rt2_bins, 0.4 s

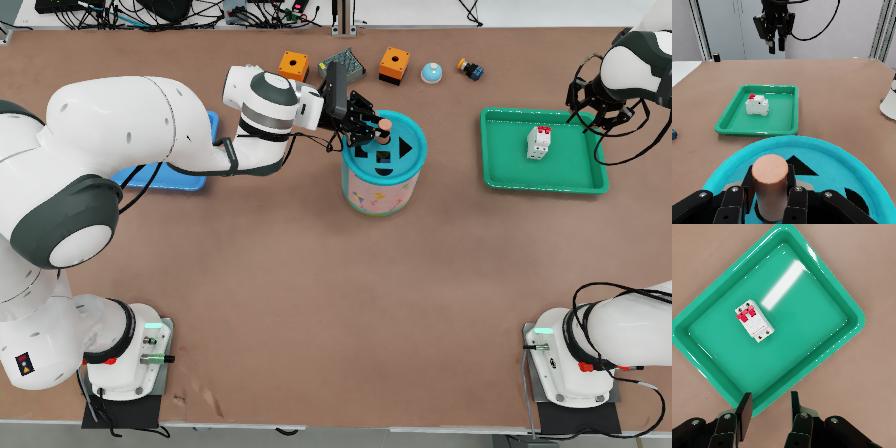R 452 -529 243, 0 0 -100, -69 -72 0, 38. L 438 -82 243, 1 -90 -44, -100 0 -2, 30. Camera -98 3 1024, 36 2 -93, 1 -100 -2

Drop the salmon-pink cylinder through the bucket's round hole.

0 128 128 128 128 128 128 145 128 128 127 128 128 128 255
